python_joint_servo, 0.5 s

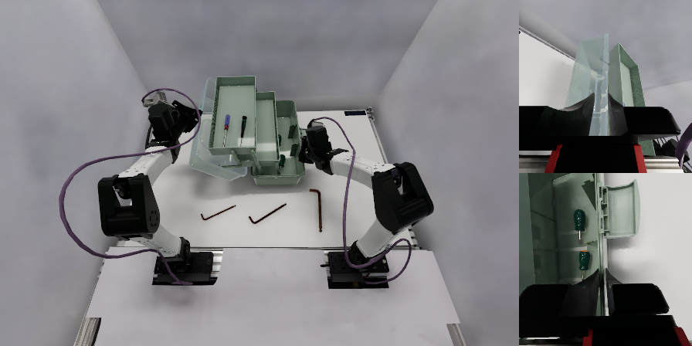R joints 23 98 58 -1 8 26, 412 -137 97, 74 16 -65, -1 -97 -24, 10. L joints 3 92 61 20 13 -46, 499 271 253, 96 -17 -20, 3 -69 73, 26. Camera -119 23 854, 51 2 -86, 0 -100 -2
right.servo_j([0.403, 1.716, 1.004, -0.014, 0.146, 0.453])
right.gripper.move(0.010)
left.servo_j([0.051, 1.614, 1.063, 0.346, 0.235, -0.795])
left.gripper.move(0.026)

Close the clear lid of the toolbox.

right.servo_j([0.403, 1.717, 1.005, -0.014, 0.148, 0.455])
right.gripper.move(0.000)
left.servo_j([-0.167, 1.566, 1.285, 0.039, -0.036, -0.527])
left.gripper.move(0.012)
